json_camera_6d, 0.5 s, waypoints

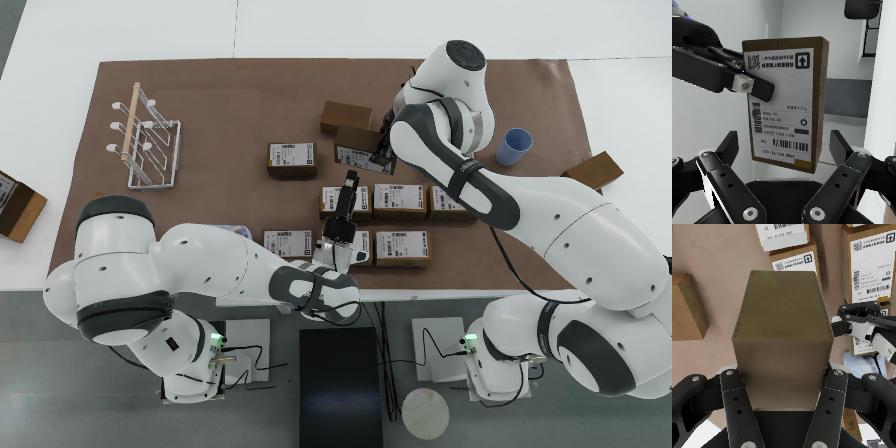R 93 -173 976, -32 27 91, -26 90 -36, 55. L 43 -119 989, 25 -97 1, 10 3 99, 88. Camera 1135, -1 -37 -93
{"right": {"position": [0.093, -0.173, 0.976], "rotation": [0.912, 0.347, 0.220, -0.256, 0.899, -0.356], "gripper": 0.055}, "left": {"position": [0.043, -0.119, 0.989], "rotation": [0.963, 0.247, -0.104, 0.100, 0.031, 0.995], "gripper": 0.088}}

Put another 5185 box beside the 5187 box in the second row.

{"right": {"position": [0.093, -0.173, 0.976], "rotation": [0.912, 0.347, 0.220, -0.256, 0.899, -0.356], "gripper": 0.014}, "left": {"position": [0.054, -0.147, 1.002], "rotation": [0.966, 0.232, -0.109, 0.106, 0.028, 0.994], "gripper": 0.088}}
